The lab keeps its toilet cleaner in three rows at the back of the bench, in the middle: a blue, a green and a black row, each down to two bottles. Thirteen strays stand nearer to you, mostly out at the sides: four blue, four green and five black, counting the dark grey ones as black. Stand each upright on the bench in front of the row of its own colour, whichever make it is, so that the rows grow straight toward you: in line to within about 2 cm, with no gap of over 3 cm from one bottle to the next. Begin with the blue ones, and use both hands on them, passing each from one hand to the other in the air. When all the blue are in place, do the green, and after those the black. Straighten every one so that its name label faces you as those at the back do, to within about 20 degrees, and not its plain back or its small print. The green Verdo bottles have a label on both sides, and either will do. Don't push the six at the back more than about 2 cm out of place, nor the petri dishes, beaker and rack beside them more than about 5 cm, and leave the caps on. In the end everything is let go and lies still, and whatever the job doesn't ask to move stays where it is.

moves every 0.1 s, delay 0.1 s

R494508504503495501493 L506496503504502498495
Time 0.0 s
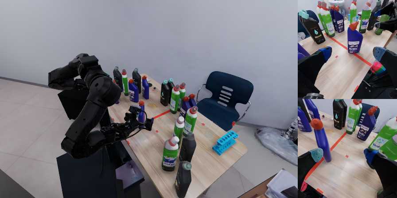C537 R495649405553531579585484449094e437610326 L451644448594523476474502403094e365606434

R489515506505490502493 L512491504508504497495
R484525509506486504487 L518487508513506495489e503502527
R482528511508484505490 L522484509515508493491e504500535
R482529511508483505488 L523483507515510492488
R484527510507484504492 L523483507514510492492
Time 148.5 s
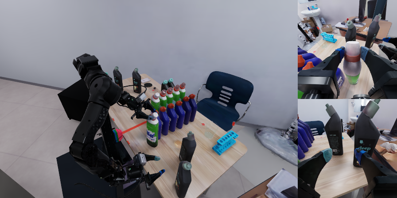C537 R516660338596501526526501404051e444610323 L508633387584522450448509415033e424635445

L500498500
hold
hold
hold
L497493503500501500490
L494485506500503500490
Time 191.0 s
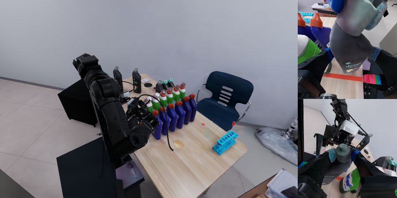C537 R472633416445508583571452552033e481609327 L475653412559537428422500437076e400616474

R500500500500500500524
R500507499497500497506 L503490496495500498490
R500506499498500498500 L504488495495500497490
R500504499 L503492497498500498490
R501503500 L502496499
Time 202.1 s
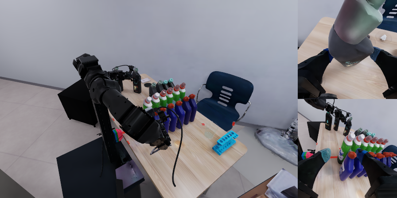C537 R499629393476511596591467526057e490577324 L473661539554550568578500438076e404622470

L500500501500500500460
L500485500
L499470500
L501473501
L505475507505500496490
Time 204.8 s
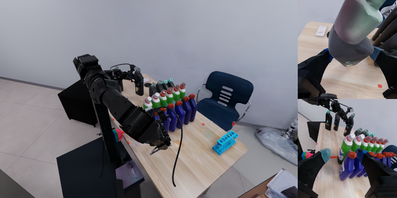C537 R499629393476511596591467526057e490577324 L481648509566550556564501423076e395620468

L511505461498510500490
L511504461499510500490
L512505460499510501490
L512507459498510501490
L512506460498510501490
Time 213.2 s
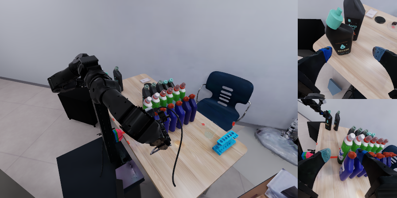C537 R499629393476511596591467526057e490577324 L411654511526550582595500470093e367610428

L493501508
L495500507500498500500
L495500507500498500500
L496500506
L495501506500498500500
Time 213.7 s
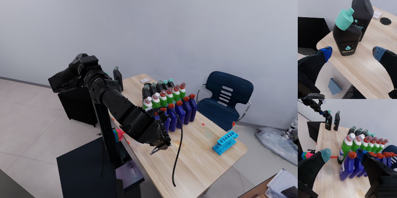C537 R499629393476511596591467526057e490577324 L408655514523550583597500474093e367611429

L496500505
L498500503
L499500502
hold
L502499501
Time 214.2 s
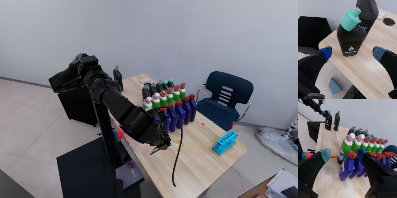C537 R499629393476511596591467526057e490577324 L407655515521550584597500475093e368612431

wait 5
L502505512
L503511523500501500500
L505515528
L505517524
L506514521
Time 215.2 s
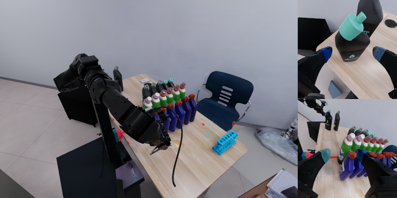C537 R499629393476511596591467526057e490577324 L409659525522550584597500474093e370615437

L504510514
L502505506500500500460
L500503501500500500460
L500501500500500500460
L499501500500500500460
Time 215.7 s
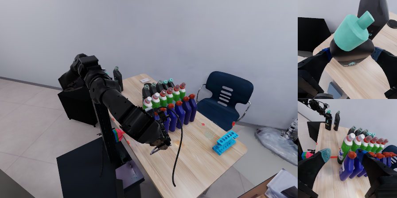C537 R499629393476511596591467526057e490577324 L410662529522550583597500474081e372617441

L499501500500500500460
L499486499
L499471499
L501474501
L504477508507501499490
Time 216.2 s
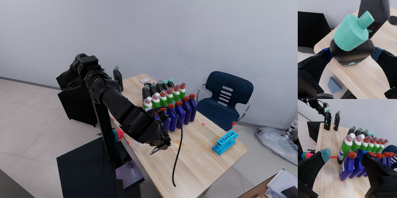C537 R499629393476511596591467526057e490577324 L409659526521556580597499475081e371615441

L505484507506501499490
L503487506505501500490
L503487506505501499490
L503487506505501499490
L502490505504501500490
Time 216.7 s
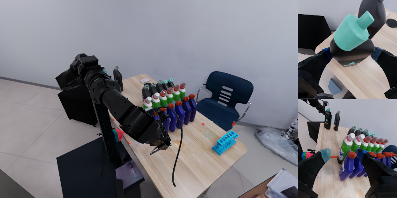C537 R499629393476511596591467526057e490577324 L409656528522553582597499475081e370614441

L502494503
L501497502
L500498501
hold
hold
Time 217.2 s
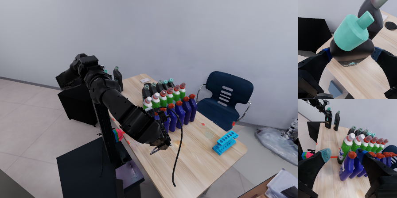C537 R499629393476511596591467526057e490577324 L410655528522552583597500474081e370614441

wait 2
L505494496500501500490
L509487492500503500490
L519490484500507499490
L525497478500509500490
L525504475499508500490
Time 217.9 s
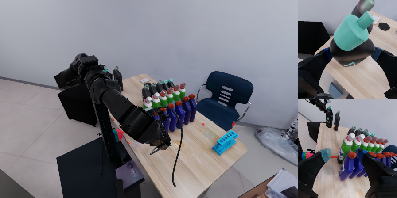C537 R499629393476511596591467526057e490577324 L416651523529550581594500466081e369613440

L526504474498509500490
L526503475499509500490
L529503473499510500490
L529503472499510499490
L528503472499509499490
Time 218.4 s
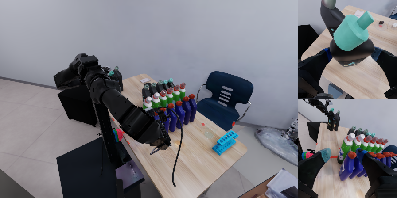C537 R499629393476511596591467526057e490577324 L430652511543551575587500450081e368612439

L528503473499509500490
L529503473499510500490
L531501473499510499490
L531501473500510499490
L531502473499510499490
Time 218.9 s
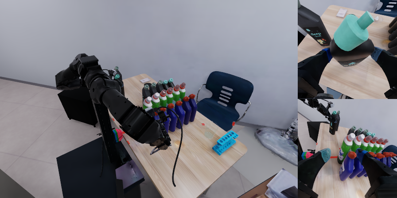C537 R499629393476511596591467526057e490577324 L444653499555551566577501436081e369613440

L531502473499510499490
L531501473499510499490
L531500473499511499490
L531500473499511500490
L531500473500510500490e514516500
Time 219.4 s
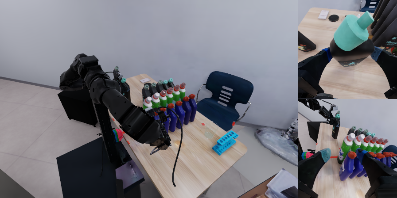C537 R499629393476511596591467526057e490577324 L458654486565552555564500423081e373617443

L531500472499510499490e515517497
L531500471498510498490
L531501471499511499490
L532500472499510499490
L532501471499510499490
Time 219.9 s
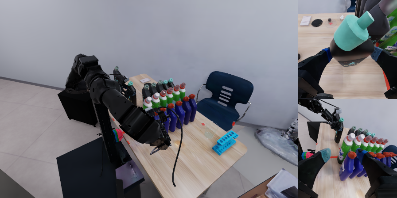C537 R499629393476511596591467526057e490577324 L472654474574551544550501414081e380623445

L530501472499510499490
L526503475499509499490
L522505479499508500490
L518506483498506500490
L512509489499503500490
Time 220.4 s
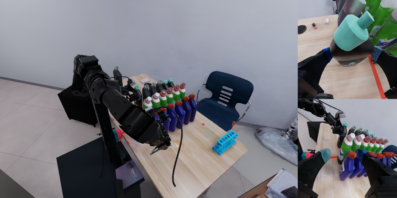C537 R499629393476511596591467526057e490577324 L483656464579552533538501407081e387628446

L506510494
L503511495
L503508495
L503508494
L503508494
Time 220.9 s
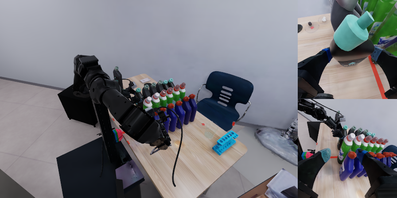C537 R499629393476511596591467526057e490577324 L484661464579551533538502407081e389630445

L503508494
L503508493
L502506493
L501506493497501501490
L501506494497501501490
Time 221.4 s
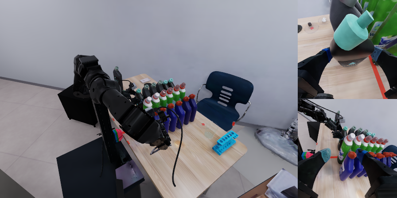C537 R499629393476511596591467526057e490577324 L484662465580549534538502407081e389630444

L501506493497501501490
L501506493497501502490
L500506493497501502490
L500506494498501502490
L499505495
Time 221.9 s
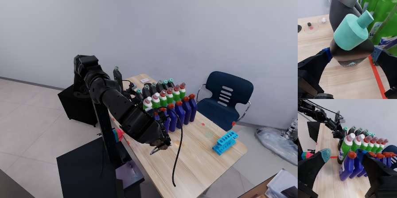C537 R499629393476511596591467526057e490577324 L485662464580549534538501407081e389630444

L499504495
L499504496
L499503497
L499503497
L499502498
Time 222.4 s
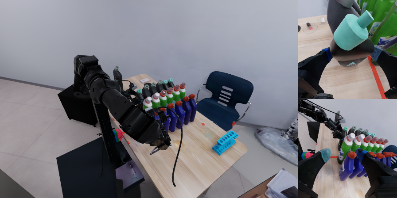C537 R499629393476511596591467526057e490577324 L485662464581549533537501407081e389630444

L499502499
L499502499
L499502499
L499502499
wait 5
L500501499499500500514
L500501499499500500513
L500501499499500500511
L501497504
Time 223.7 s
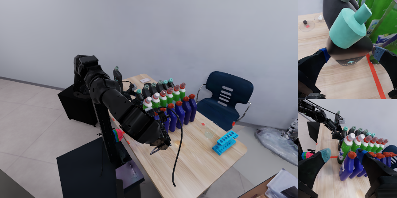C537 R499629393476511596591467526057e490577324 L485663462580551531536499407093e389630444

L501496505
L501496504
L500497504
L489490498
L477484493
L472482494
L472483498501498500500
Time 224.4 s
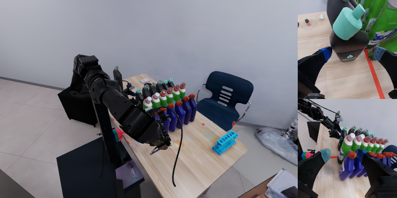C537 R499629393476511596591467526057e490577324 L478659460580551530536499407093e383626443

L474489514502493500500
L476494525501490500500
L477497531501488501500
L477497531501489501500
L478497532501490500500
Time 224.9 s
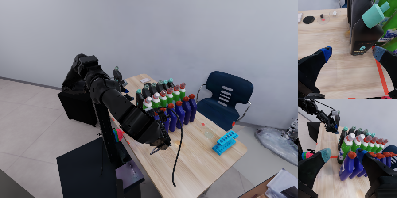C537 R499629393476511596591467526057e490577324 L465657469574552543550499414093e375620442

L478498534502489500500e492493492
L485499523501493500500e496497492
L484500522500493500500
L482500527501493500500
L478500534502491501500
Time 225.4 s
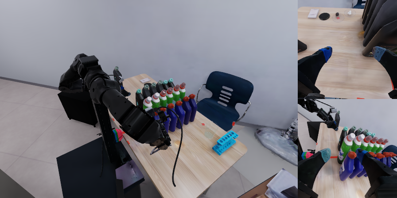C537 R499629393476511596591467526057e490577324 L456657483567552553562500422093e372616440

L485500523501494501500
L485499523501495500500
L482499528501496499500
L477500535502494500500
L484500524501496501500
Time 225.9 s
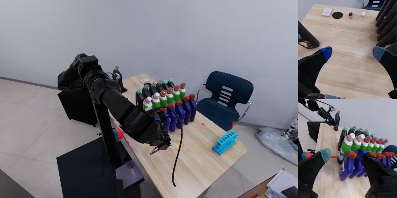C537 R499629393476511596591467526057e490577324 L446657497561552560571500429093e370614441

L485500523
L483499527501499500500
L477500535502497500500
L484500524
L484499524
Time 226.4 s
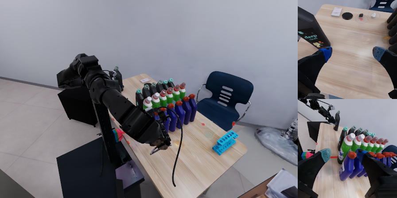C537 R499629393476511596591467526057e490577324 L438658508559552562573500431093e369612444

L482499527
L477499535
L484500525
L485499525501497500500
L486497528501498499500
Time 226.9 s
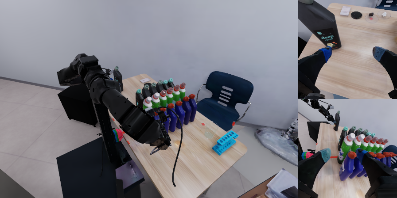C537 R499629393476511596591467526057e490577324 L431659518559552561572499431093e369611448

L482496532502497499500
L485497526502498499500
L490499521501498499500
L494499519
L497498516502498499500
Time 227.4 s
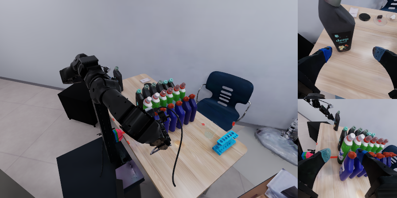C537 R499629393476511596591467526057e490577324 L423659530557551565575500434093e371611453

L498499512
L499499510
L499498510
L500498509
L500499509500499500500
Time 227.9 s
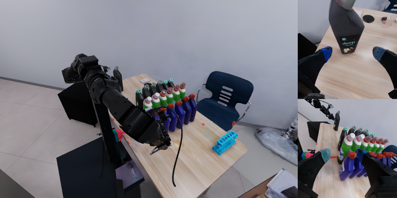C537 R499629393476511596591467526057e490577324 L422660534556551566576500435093e373611455

L500499509
L500498506
L501498503
L502498501
L502498501
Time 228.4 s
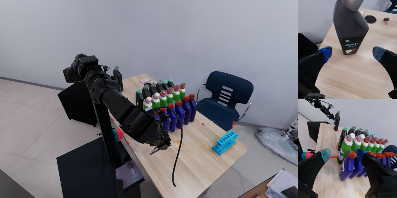C537 R499629393476511596591467526057e490577324 L421660536555551566577500436093e374612457

L502497502
L502498502
L502498501
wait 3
L506506510500502500500
L513513519500504500500
L517515525
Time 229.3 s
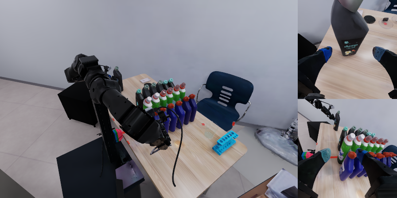C537 R499629393476511596591467526057e490577324 L425663540558551564574499433093e379613461

L516514522
L514511518
L509508512
L504504505500499500460
L501502501500499500460
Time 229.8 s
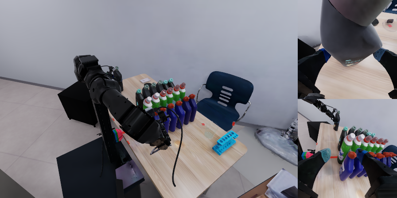C537 R499629393476511596591467526057e490577324 L430667547558551564574500433080e387616467

L501501500500500500460
L500501500500500500460
L501501500500500500460
L500501500500500500460
L500486500
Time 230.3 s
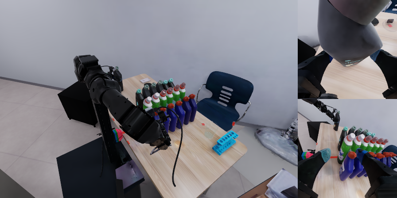C537 R499629393476511596591467526057e490577324 L430667547558551564574500433075e387616467

L500471499
L501474501
L505477507505500496490
L506482507505500495490
L504486507504500496490
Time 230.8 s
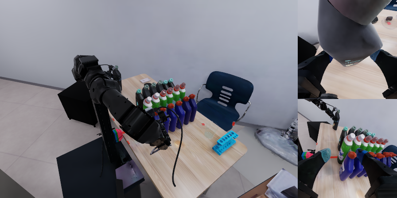C537 R499629393476511596591467526057e490577324 L429664545556555562574500433075e384614466

L505486507503500496490
L505486507504499496490
L505487506503500497490
L503492504
L500497502
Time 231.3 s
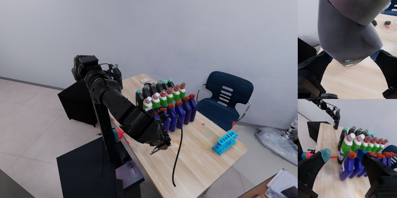C537 R499629393476511596591467526057e490577324 L430661546557552564574500433075e383614466

hold
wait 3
L502492495500502500490
L505483490500504500490
L511484478501507500490
L515490470501508500490
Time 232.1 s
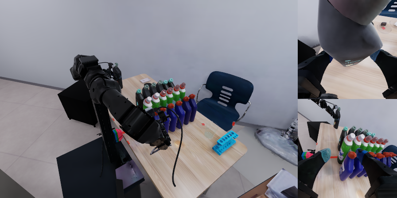C537 R499629393476511596591467526057e490577324 L432655541561551561570500429075e380612464

L512500471499507501490
L511502470499506500490
L511500469500504500490
L515501463500506500490
L511501474500505500490
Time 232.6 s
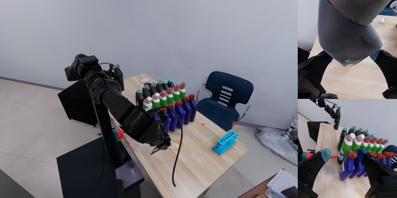C537 R499629393476511596591467526057e490577324 L439655526568551553562499421075e374610458

L509501476500503500490
L510500472501503500490
L515502462500505500490
L510502474500504500490
L510502475499503500490
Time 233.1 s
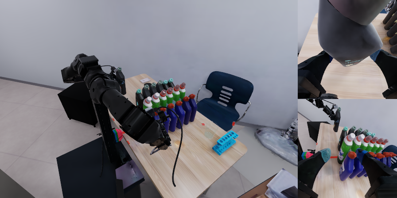C537 R499629393476511596591467526057e490577324 L444655514571551549557499418075e371611453

L511502470500503501490
L516503460499505500490
L511504471499504500490
L510503474500503501490
L511502471501503501490
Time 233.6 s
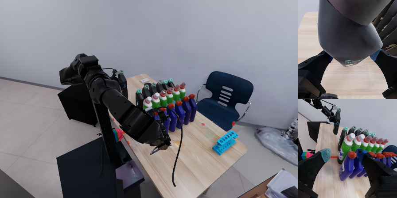C537 R499629393476511596591467526057e490577324 L449655503572551547554501416075e370611449

L516502460499505500490
L511502471499503500490
L510502474500503500490
L512502471500503500490
L516502461499505499490
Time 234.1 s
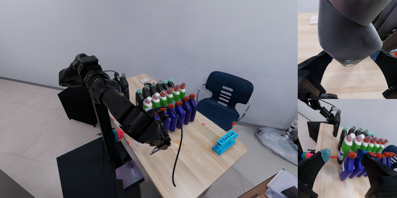C537 R499629393476511596591467526057e490577324 L455656489575551542549500413075e370612446

L513500472500503499490
L513499475500502499490
L515499471501503500490
L518500461500505499490
L513499472499504499490e504509489
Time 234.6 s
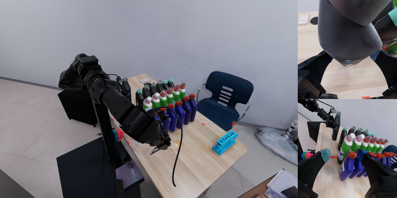C537 R499629393476511596591467526057e490577324 L462657474577552537543500410075e372615443

L513500475500502499490
L516500472501502499490
L520500462499504498490
L514499474499504498490
L512501480
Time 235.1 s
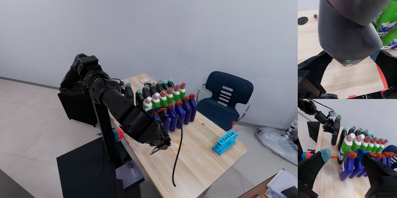C537 R499629393476511596591467526057e490577324 L468659461579552532538498408075e375620439

L513504481502502499490
L514507476500503499490
L509503485
L504505494
L503507498
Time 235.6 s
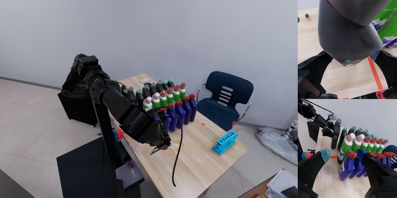C537 R499629393476511596591467526057e490577324 L471663456580552531537500407075e378623436

L503510496
L503507496
L504505495
L504504495
L504504494
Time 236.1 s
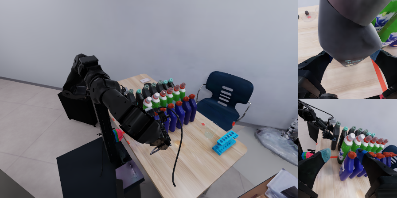C537 R499629393476511596591467526057e490577324 L471667456579552532537501407075e379624436

L503505494
L502505494
L501505494
L500505494
L500504493
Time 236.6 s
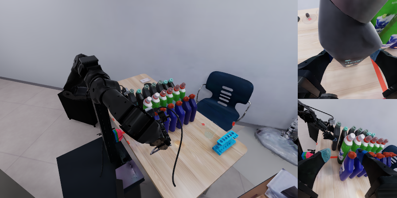C537 R499629393476511596591467526057e490577324 L472667457581549533537501407075e379625435

L500504493
L500504494
L499504494
L499504495
L499503496
L499503497
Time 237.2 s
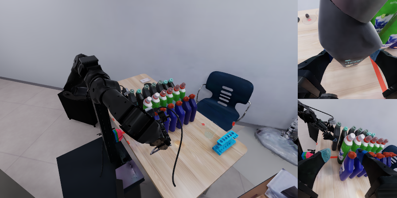C537 R499629393476511596591467526057e490577324 L473667456581549533537501407075e380625435

L499502497
L499502497
L499502498
L499502498
L499502498
L499502498
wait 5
L499501500499500500519
L499501500499500500519
L500501500500500501516
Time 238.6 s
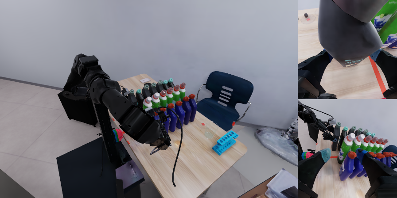C537 R499629393476511596591467526057e490577324 L472669454581551529535498406091e379625435

L502494507503498499500
L502494507503498498500
L503495506
L502497504
L490491498
